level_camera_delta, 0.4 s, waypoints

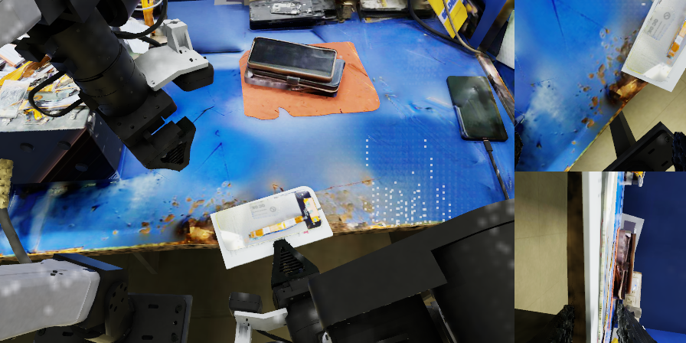R 28 533 186, -28 16 95, -6 -99 15, 30. L -131 364 274, 17 98 7, 66 -6 -75, 94. Camera 539, -2 85 53, 100 2 0

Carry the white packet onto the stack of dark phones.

R498500502499501501499 L483478507510498498500
